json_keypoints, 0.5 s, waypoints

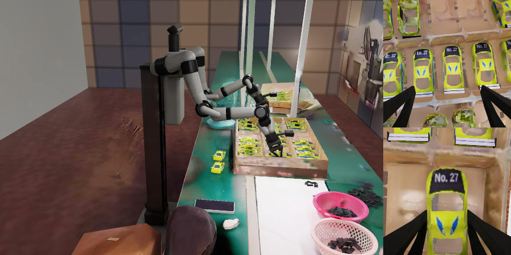R 619 -241 91, 43 3 -90, 7 -100 0, 50. L 577 161 184, 54 -5 -84, -8 -100 0, 89. Base. Camera 407 -1938 843, -13 93 -34, 99 14 0
{"right": {"points": [566.5, -244.2, 198.7, 616.1, -205.8, 90.5, 621.0, -275.7, 90.7]}, "left": {"points": [511.9, 166.6, 284.9, 572.8, 106.5, 184.6, 581.9, 215.0, 184.2]}, "base": [0.0, 0.0, 0.000]}

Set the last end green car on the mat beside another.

{"right": {"points": [548.8, -254.2, 253.1, 591.2, -212.1, 145.4, 606.6, -265.0, 144.9]}, "left": {"points": [512.2, 168.4, 285.4, 573.3, 107.2, 185.9, 582.6, 215.6, 184.5]}, "base": [0.0, 0.0, 0.001]}
